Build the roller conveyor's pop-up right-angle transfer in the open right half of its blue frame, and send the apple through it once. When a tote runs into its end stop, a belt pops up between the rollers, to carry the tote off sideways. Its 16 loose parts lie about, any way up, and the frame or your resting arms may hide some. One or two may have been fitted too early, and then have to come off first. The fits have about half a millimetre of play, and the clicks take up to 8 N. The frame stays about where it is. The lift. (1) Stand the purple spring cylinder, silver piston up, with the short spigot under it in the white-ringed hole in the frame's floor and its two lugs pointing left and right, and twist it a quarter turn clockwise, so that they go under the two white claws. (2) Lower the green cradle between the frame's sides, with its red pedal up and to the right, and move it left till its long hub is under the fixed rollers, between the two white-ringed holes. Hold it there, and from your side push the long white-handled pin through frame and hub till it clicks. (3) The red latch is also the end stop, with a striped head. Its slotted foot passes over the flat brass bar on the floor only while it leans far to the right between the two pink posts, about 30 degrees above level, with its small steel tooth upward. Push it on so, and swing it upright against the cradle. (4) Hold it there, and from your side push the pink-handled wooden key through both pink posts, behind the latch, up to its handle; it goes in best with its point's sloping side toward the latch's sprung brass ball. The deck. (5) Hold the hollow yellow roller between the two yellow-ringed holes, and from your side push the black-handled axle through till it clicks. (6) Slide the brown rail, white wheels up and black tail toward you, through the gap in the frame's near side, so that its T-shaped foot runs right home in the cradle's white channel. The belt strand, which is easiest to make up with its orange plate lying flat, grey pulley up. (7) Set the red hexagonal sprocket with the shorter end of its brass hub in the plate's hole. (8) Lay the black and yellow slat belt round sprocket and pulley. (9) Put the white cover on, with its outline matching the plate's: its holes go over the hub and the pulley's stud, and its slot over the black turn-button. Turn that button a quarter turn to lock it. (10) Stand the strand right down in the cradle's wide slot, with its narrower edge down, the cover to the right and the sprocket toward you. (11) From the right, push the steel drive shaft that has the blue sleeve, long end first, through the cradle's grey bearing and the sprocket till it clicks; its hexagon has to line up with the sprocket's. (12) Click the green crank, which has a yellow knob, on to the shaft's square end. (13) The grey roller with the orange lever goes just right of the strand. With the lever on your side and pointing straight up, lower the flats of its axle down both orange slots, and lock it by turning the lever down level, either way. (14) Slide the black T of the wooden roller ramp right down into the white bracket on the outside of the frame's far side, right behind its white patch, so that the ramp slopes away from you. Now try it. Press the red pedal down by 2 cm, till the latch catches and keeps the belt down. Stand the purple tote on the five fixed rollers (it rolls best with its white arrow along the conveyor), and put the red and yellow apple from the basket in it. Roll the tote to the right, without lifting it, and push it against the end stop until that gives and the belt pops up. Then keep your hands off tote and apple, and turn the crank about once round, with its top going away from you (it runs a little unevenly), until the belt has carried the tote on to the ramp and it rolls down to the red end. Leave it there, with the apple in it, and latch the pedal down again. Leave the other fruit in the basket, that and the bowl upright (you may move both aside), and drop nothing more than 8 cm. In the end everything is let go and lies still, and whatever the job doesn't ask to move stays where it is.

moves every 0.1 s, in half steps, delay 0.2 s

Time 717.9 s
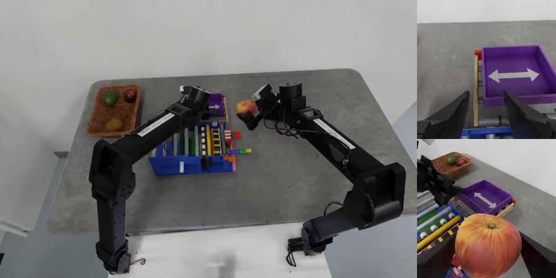C556 R530657387436553557566500575073 L486673402498566575600501503041

L495494505504496501500
L497496504
L500496502
hold
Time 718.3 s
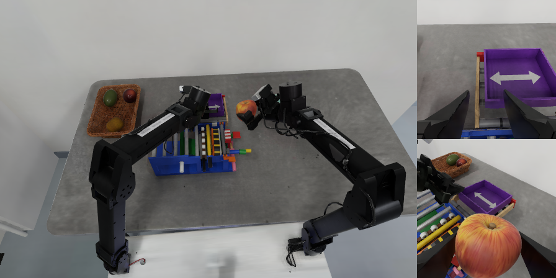C556 R530657387436553556566500575073 L486672403496565576600501504041

hold
hold
hold
L499508514502498498487
L497516528502498498487
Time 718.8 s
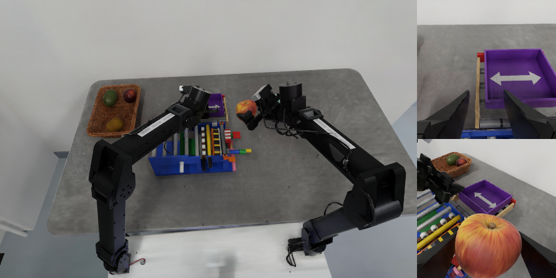C556 R530657387436553556566500575073 L485672403496564576600501505041

L495524538502496500493
L494526535
L498516522
L497512516
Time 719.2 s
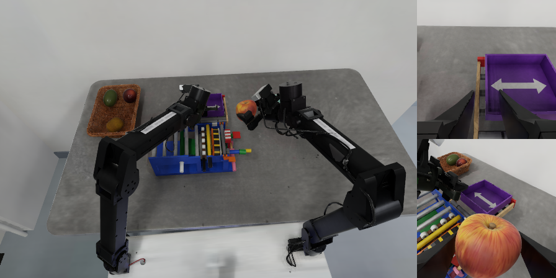C556 R530657387436553556566500575073 L485675408495563577600500507029

L499512518
L499516518
L499518516
L502516513
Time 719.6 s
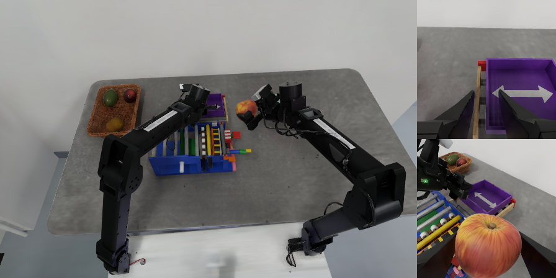C556 R530657387436553556566500575073 L485677411494563578600500508029

L502514513
L502514513
L502514513
L503512509
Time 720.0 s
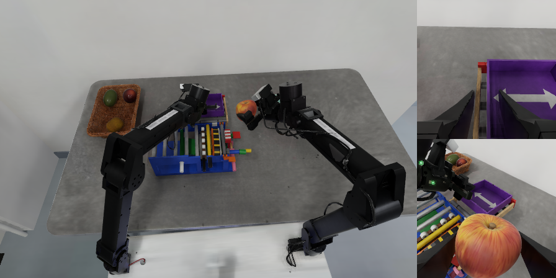C556 R530657387436553556566500575073 L484679414494563578600500508029

L503508505
L502508500
L502508500
L502508500
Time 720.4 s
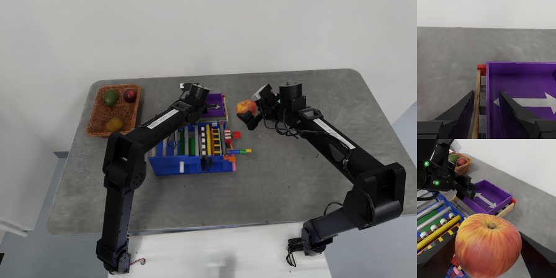C556 R530657387436553556566500575073 L484680415494562578600500508029

L502508500
L500506498
L500506498
L500506498
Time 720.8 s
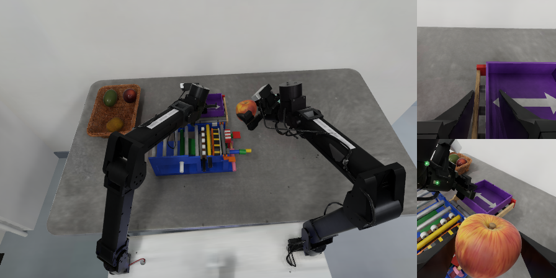C556 R530657387436553556566500575073 L484680415494563578600500508029

L500506498
L500506498
L500504498
L500504498
L500504498
L500504498
L500504498
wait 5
L500502500500500500472
L500502500500500500472
L496502499500498500486
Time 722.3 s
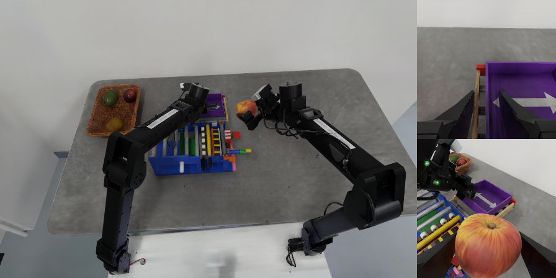C556 R530657387436553556566500575073 L485680415495563578600500507029

L496502499
L496500499
L496500499
L496500499
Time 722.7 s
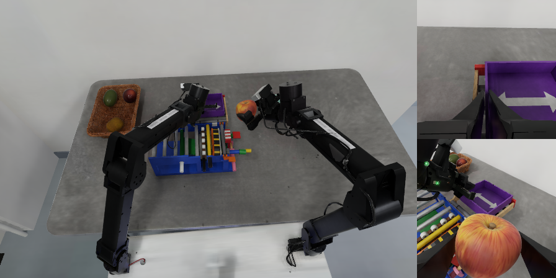C556 R530657387436553556566500575073 L485680415496563578600499506003

L496502499
hold
hold
hold
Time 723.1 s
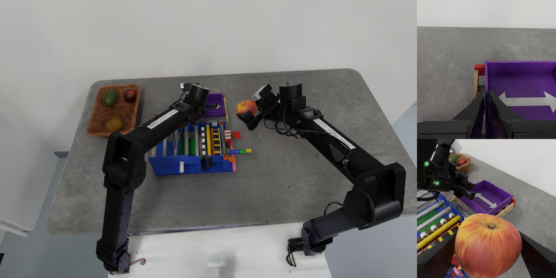C556 R530657387436553556566500575073 L485680415496563578600499506003

hold
hold
L496478499
L496454499
L486438485
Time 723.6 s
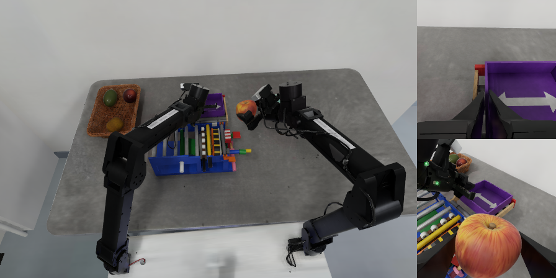C556 R530657387436553556566500575073 L485680415496563578600499507003

L478426474509502497498
L472422462515504497498
L471424460517504495498
L471430460518504493498
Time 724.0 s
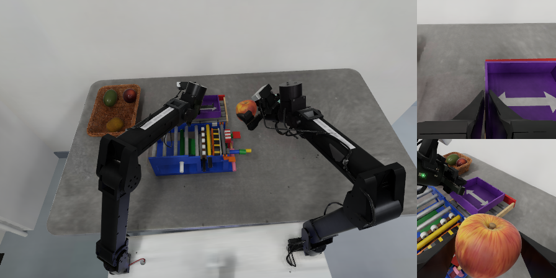C556 R530657387436553556566500575073 L480675409492566575600503507003

L471438458518502493498
L470442454518502491498
L472446454518504493498
L470450454519504493498
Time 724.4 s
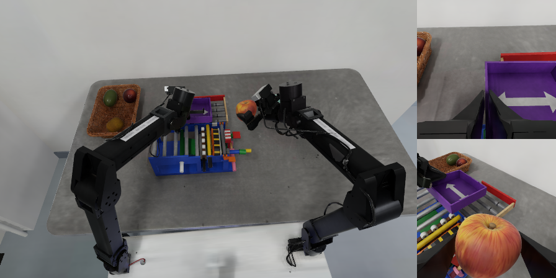C556 R530657387436553556566500575073 L472669398492563577600504507003

L472456452520504491498
L472460450518504491498
L474468453518504491498
L478476455519504493498
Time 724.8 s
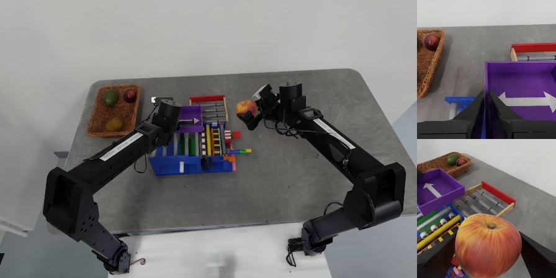C556 R530657387436553556566500575073 L464667386492560579600504507003

L482480462518506493498
L490472476518504493498
L498478489516504491498
L503486496516504491498
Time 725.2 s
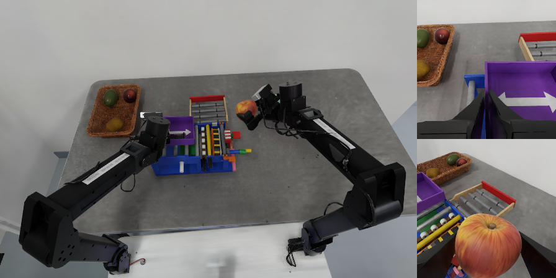C556 R530657387436553556566500575073 L457669376492558581600504507003

L504488501514504492498
L508482503514504492498
L511476506514504490498
L511476506514504490498
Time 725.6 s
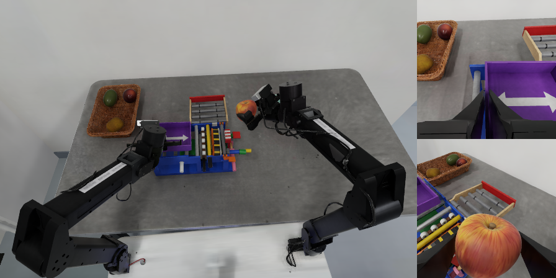C556 R530657387436553556566500575073 L455673372492557582600504507003

L509476506514504490498
L509476506514504492498
L509480506514504492498
L511478508512504492498
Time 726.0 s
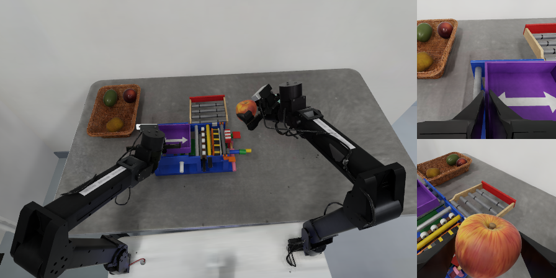C556 R530657387436553556566500575073 L454675371492556583600503507003

L511474508509504494498
L511472508509504494498
L511472508509504494498
L511474508509504494498
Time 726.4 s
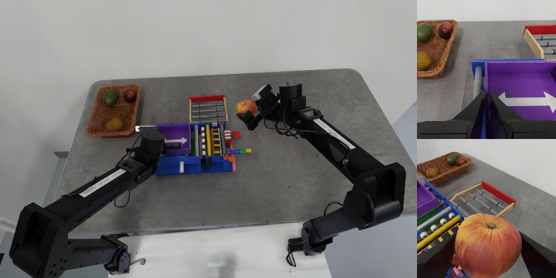C556 R530657387436553556566500575073 L454676371493554584600502507003

L511474508509504494498
L511476508509504496498
L509480508507502495498
L505488505
L504492503
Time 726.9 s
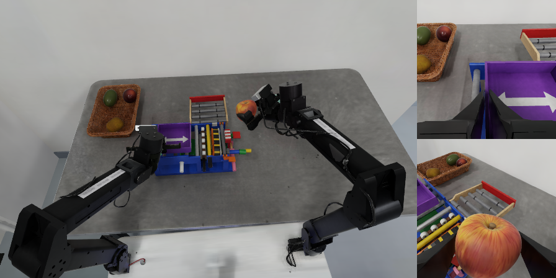C556 R530657387436553556566500575073 L455674371494553585600501506003

L504492503
L502494502
hold
hold
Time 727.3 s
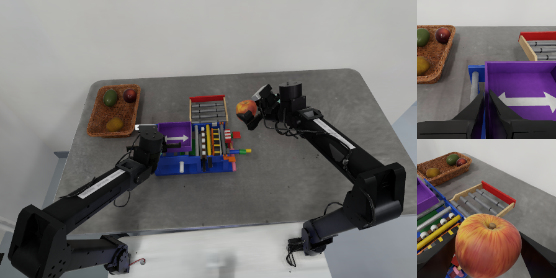C556 R530657387436553556566500575073 L455673372495551586600500505003

hold
L500506502
L501512504
L499516504
L498520502500500498498
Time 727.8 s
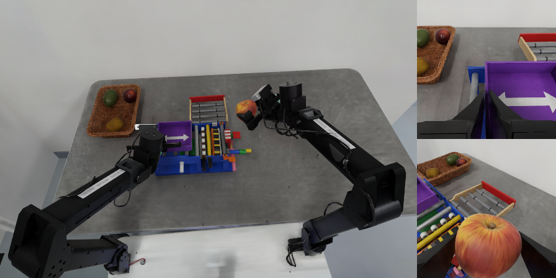C556 R530657387436553556566500575073 L455673372496551586600500505003

L496524499
L498522500
L498516500
L498512498
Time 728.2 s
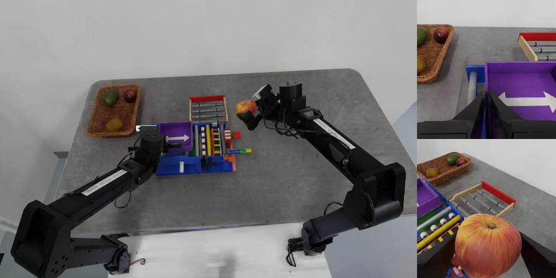C556 R530657387436553556566500575073 L456675373496550586600498505003

L496508497
L496508497
L496508497
L496508497
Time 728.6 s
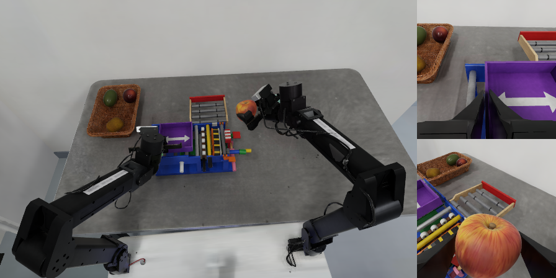C556 R530657387436553556566500575073 L456676373496550586600498505003

L496506497
L498504500
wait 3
L500502498500500502540
L500502498500500502540
L498502498500500502540
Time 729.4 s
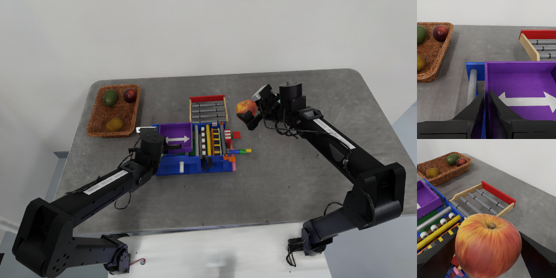C556 R530657387436553556566500575073 L455677373496550586600498505008

L498502498500500502527
L500502498500500502514
L500502500500500502505
hold
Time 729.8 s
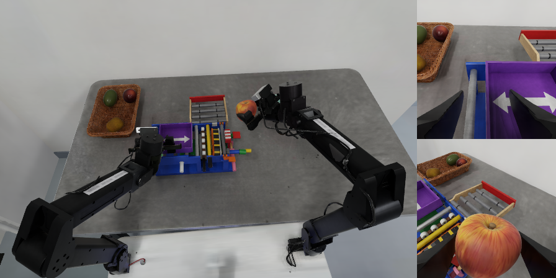C556 R530657387436553556566500575073 L455677373496550586600498505058

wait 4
L500474500
L498450500500500498500
L499446504495504503500
L498458510490508510500
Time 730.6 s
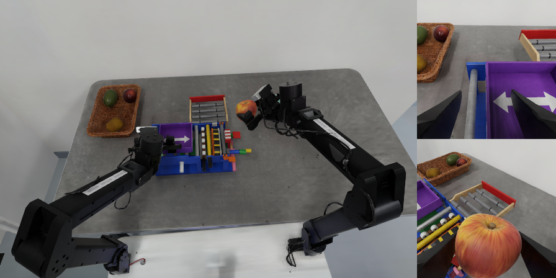C556 R530657387436553556566500575073 L455675373496550586600499505060

L498482512480518519500
L496492513475524526500
L496496513473528528500
L496496511473530526500
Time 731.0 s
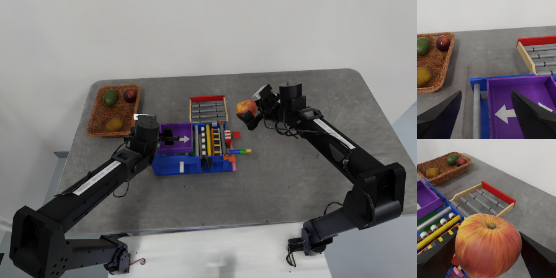C556 R530657387436553556566500575073 L454666375497555584600506500060

L495496507471530523500
L493494505471532523500
L492496501472534521500
L492498497472534519500
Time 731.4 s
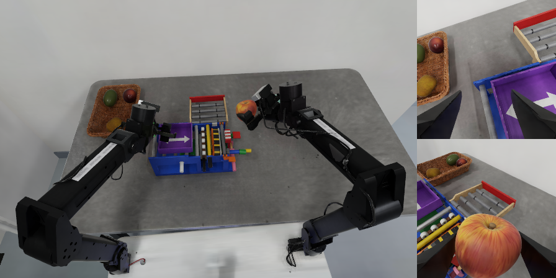C556 R530657387436553556566500575073 L453665378500567574596521481060

R471496503500500498490 L493498495475532514500
R442490508 L495498493478528510500
R425484511498500498490 L496498491480526509500
R427484509 L496500491482526507500
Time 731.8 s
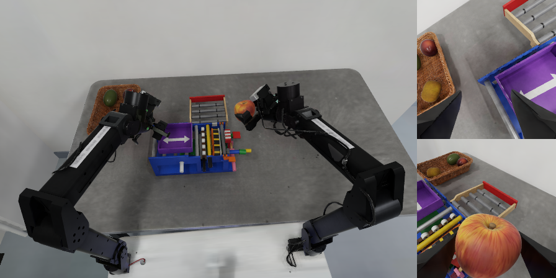C556 R527657387436553556566499575073 L450664379504578562587528460060

R428488505 L494502491481528505500
R428492503498504498490 L494502489481528505500
R429496501 L496502487481528503500
R429498497 L497504485482528501500
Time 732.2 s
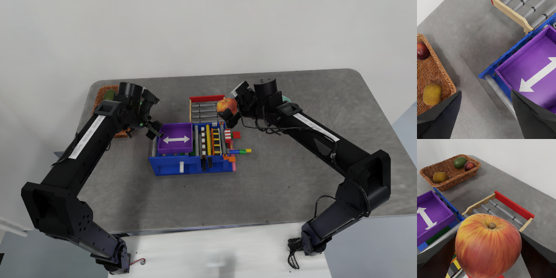C556 R512655387436554555565499576073 L448664378508585553579527444060

R428500495 L497504485482528499500
R428504491 L497508485484528497500
R429506489 L499510486485530495500
R429508487 L499510486485530495500
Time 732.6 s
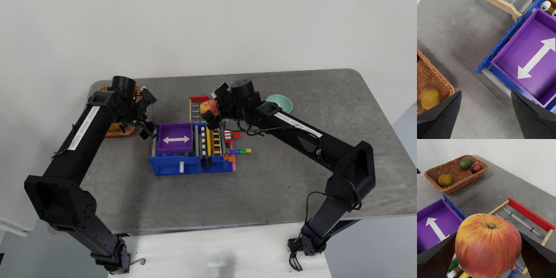C556 R498656385437556554564499576073 L446664376514589542568523430060

R429510485 L499512484485530493500
R430514481 L499514484485530491500
R433514480504504503490 L499516484486530489500
R435514476503504505490 L499516484486530487500
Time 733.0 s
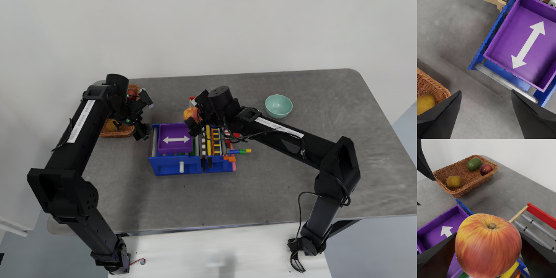C556 R484659381437556554564498577073 L444667375521592532556516418060

R437512476503504505490 L501516484488528486500
R445510478503506505490 L501514486491524484500
R460506487503506505490 L504510489492520486500
R480500498504506503490 L502514488493526481500
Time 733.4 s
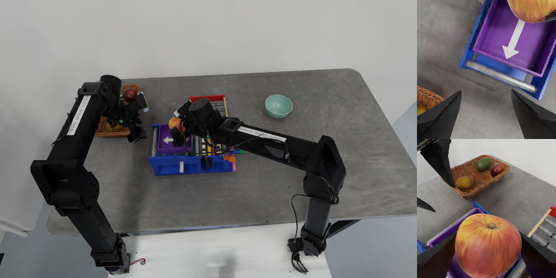C556 R472663374436555554564498577073 L442670373530593522542507410060

R494496509 L499518486492532476500
R498494510 L501514486494524479500
R499494508 L502510486496522479500
R499496508 L504508489498520475500
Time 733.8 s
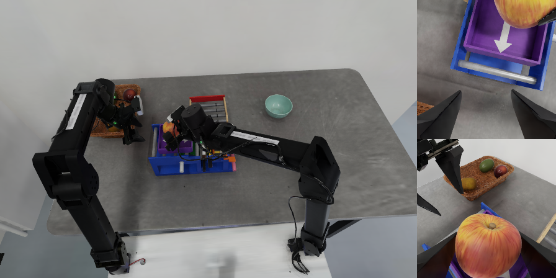C556 R468664372436554555565498576073 L440674372540591513529501404060

R499496508 L500510488498520475500
R499498506 L504504489499514482500
L506502489500514480500
L503502492500514478500
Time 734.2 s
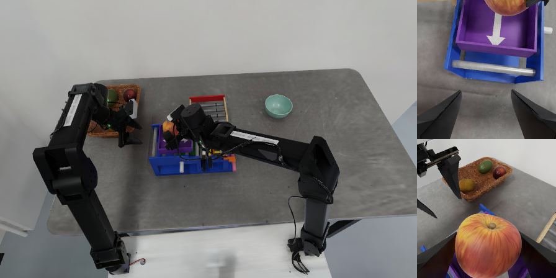C556 R468663373437554556565498576073 L439676372549586509518500402060

L499506492500514476500
L501502492500512476500
L505496493499508482500
L509492494498504487500
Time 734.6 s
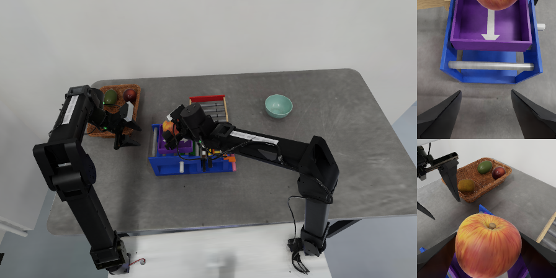C556 R468663373437553557566498575073 L438678371559581506509501400060

L511490494497500491500
L509492494496500491500
L509492494495500493500
L509492494495498493500
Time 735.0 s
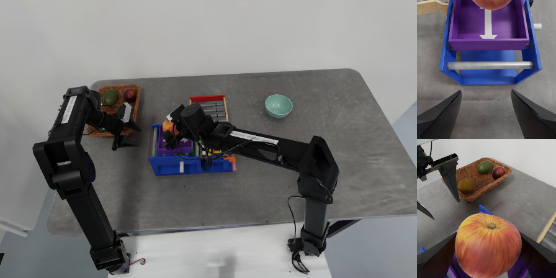C556 R468663373437553557566498575073 L437679371561579505506502400060

L507494495497498493500
L505496497
L503498496
hold
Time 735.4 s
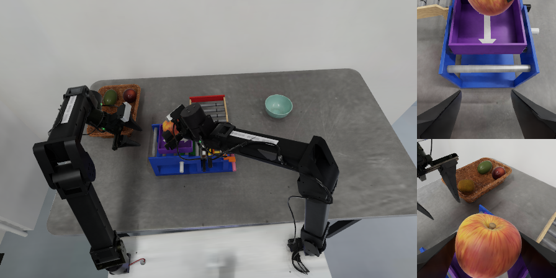C556 R468663373437553557566498575073 L438678371563577504506501400060

hold
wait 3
R502512498
R502522498
R504530499
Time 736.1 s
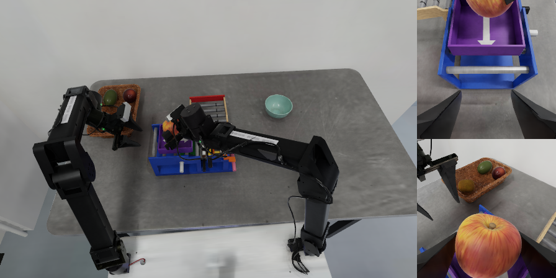C556 R468663373437553557566498575073 L439678371564576504506500400060

R504522499
R502520498
R502520498
R505524497
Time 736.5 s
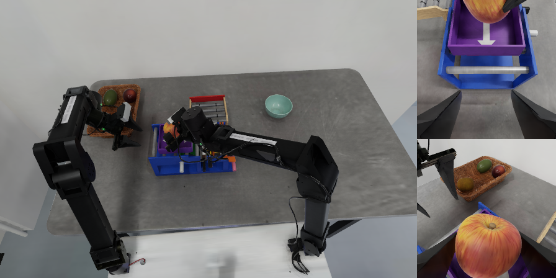C556 R468666374437553557566498575073 L439678371564576504507500400060

R505526497
R502524498
R502518498
R503514496
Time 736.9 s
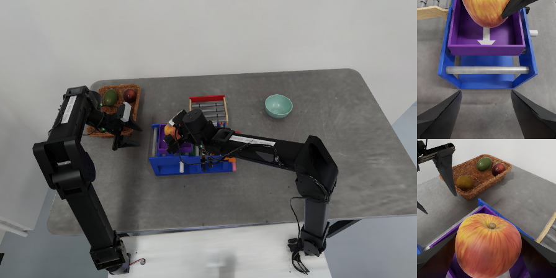C556 R468669373437553557566498575073 L439678371564576504507500400060

R503510496
R503508496
R503508496
R503508496
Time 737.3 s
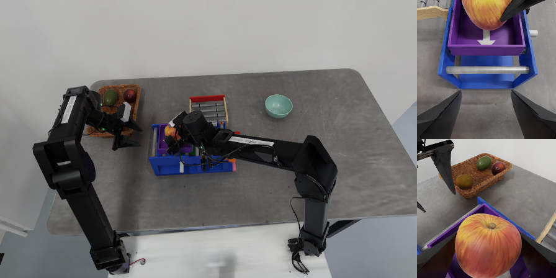C556 R468670374437552557566498575073 L439678371564576504507500400060

R500506498
R500502498
hold
R500506498
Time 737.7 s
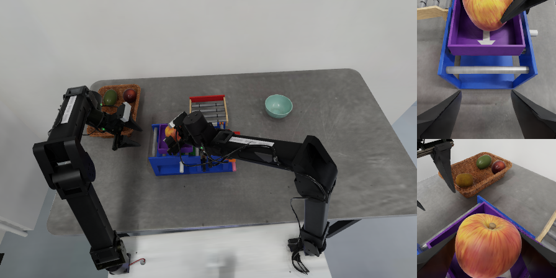C556 R469671373437553557566498575073 L439678371564576504507500400060

R500510500
R500512500
R500512500
R500516500
R500522500
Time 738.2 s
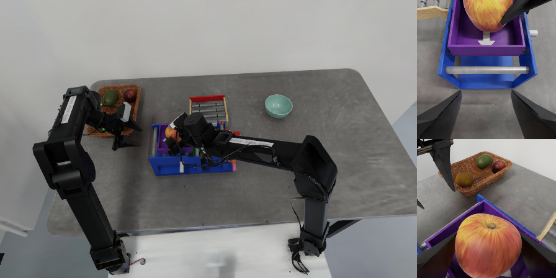C556 R469672373437552557566498575073 L439678371564576504507500400060

R502526498
R504530499
R500500500500500500490
R500500500
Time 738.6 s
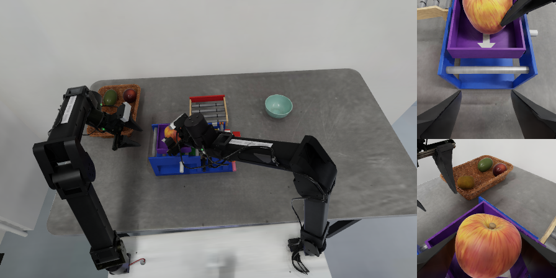C556 R468672373435550557566499575073 L439678371564576504507500400060

R502506500
R502506500
R502504500498500498514 L524508502499500496500
R502504500498500498514 L550514503498502489500
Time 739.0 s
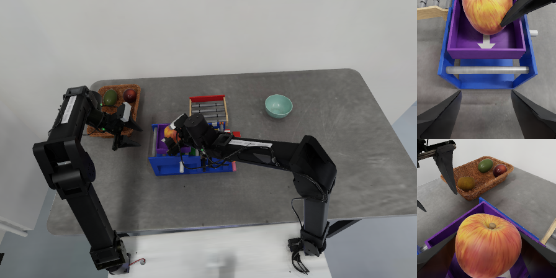C556 R468672373435549557566499576073 L439678371564576504507500400060

R502506498498500498512 L558514504498502487500
R500502498 L552510505500502490500
R510492490 L526506505
R520484479 L511500504
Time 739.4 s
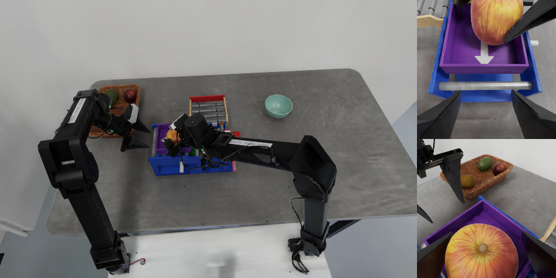C556 R468672373435550557566499575086 L447680370569573502506498400060

R525480476
R522484478
R522492482
R514498488
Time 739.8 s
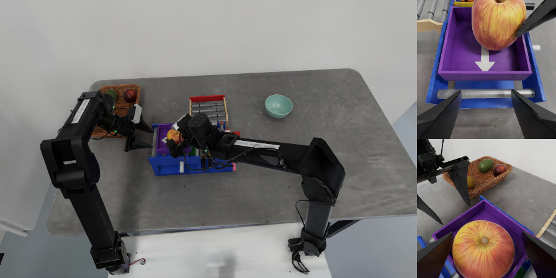C556 R471669371435550557565499576086 L449680371570572502506497400060

R512496490
R512496488
R512494488
R512494488
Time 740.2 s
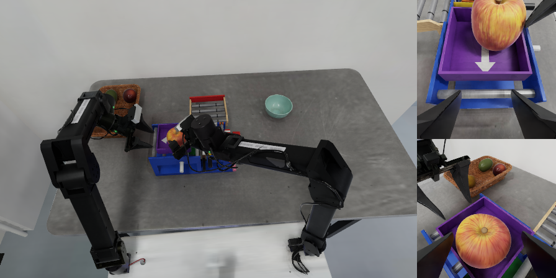C556 R473668369435550557565499576086 L449680371570572502506498400060

R514496488
R512496490
R507500493
R503502494
